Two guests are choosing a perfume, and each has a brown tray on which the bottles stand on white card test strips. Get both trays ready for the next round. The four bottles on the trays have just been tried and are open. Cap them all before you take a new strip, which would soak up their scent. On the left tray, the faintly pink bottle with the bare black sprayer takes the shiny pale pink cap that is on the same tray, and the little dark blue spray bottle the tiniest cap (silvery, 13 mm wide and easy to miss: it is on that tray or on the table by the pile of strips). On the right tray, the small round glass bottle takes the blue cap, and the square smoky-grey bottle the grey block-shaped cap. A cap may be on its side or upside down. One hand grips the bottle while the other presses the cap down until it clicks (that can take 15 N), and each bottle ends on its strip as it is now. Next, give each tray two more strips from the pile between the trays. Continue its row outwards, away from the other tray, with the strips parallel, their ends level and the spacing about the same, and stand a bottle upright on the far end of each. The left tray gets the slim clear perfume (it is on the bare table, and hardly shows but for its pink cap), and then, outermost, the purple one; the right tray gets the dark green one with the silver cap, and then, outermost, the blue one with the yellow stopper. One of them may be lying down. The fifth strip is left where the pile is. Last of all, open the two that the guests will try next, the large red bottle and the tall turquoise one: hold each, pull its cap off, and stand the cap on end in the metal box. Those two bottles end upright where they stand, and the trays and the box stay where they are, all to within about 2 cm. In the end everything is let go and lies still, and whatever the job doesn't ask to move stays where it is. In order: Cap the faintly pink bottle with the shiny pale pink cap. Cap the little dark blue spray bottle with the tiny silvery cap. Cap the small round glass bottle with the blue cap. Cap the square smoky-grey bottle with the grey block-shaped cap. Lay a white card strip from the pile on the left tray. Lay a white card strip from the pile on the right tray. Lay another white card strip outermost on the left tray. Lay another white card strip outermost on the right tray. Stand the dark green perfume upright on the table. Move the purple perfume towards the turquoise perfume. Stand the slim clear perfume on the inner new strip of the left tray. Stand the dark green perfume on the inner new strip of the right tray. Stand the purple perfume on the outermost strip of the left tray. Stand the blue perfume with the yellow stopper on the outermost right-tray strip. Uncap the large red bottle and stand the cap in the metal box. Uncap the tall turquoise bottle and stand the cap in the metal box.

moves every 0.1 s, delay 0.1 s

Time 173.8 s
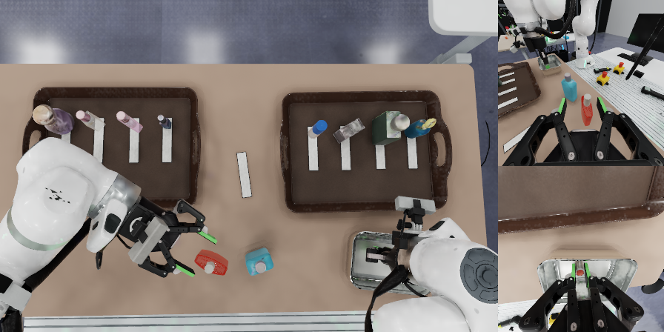C584 R579707221499600500600501490023e590578124 L483676223575536444440501420071e413584167

R501502500 L523489509498518498500
L523498510498517499500
R501501501501501500514 L520507509497516498500
R501501501501501500514 L519509509497516498500
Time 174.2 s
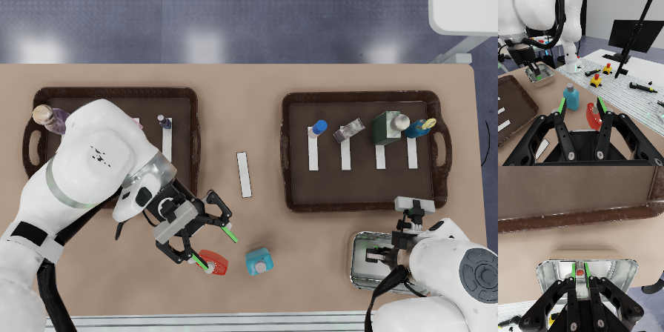C584 R579707221500600500599500490023e590578124 L492673225559532426422501437071e422593178

R500501500500501500514 L516518509498514498500
R500500500500500500507 L515524507499512499500
L512525506499510499500
L512524506499510499500
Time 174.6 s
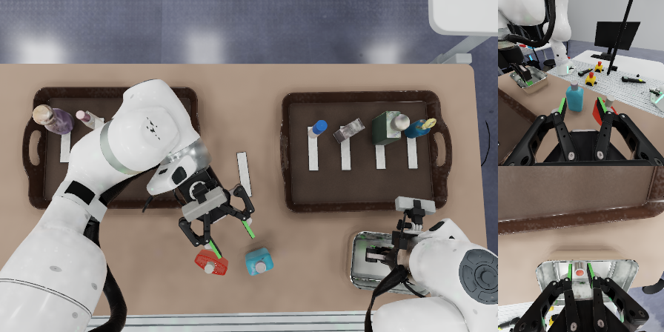C584 R579708221500600501599500490037e590579123 L498682228546529416412501452071e430606190

R498485500 L512523506498510499500
R496470500 L511522505498509499500
R496469499 L508516504499507499500
R489480497500498500500 L506513504500505500500
